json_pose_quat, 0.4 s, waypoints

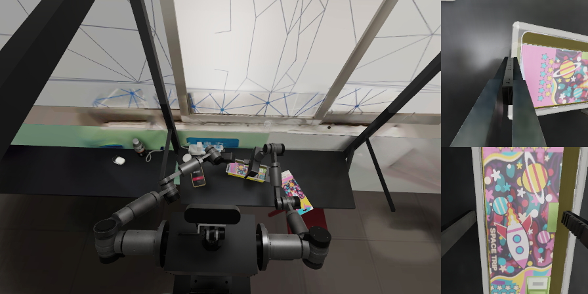R 502 -195 55, 7 20 -98, 98 -21 3, 91. L 547 -70 57, 24 -34 -91, -15 -94 31, 0. Camera -134 -8 1361, 52 -1 -85, 2 -100 3
{"right": {"position": [0.502, -0.195, 0.055], "rotation": [0.055, -0.773, -0.625, -0.093], "gripper": 0.091}, "left": {"position": [0.547, -0.070, 0.057], "rotation": [0.169, 0.976, -0.055, 0.130], "gripper": 0.000}}

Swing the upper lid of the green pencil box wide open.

{"right": {"position": [0.502, -0.195, 0.041], "rotation": [0.054, -0.773, -0.626, -0.092], "gripper": 0.092}, "left": {"position": [0.549, -0.067, 0.055], "rotation": [0.169, 0.977, -0.052, 0.123]}}
